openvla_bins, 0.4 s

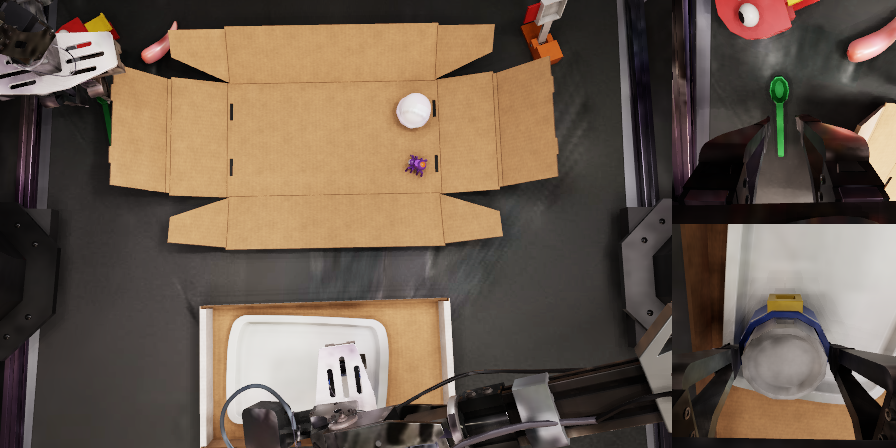R 18 217 669, 0 11 99, -14 -98 11, 60. L -322 -169 695, 2 10 100, 98 -22 0, 21. Camera 717, 0 -12 -99

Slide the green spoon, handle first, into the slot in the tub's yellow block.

128 128 128 128 128 128 71 128 128 128 128 128 127 80
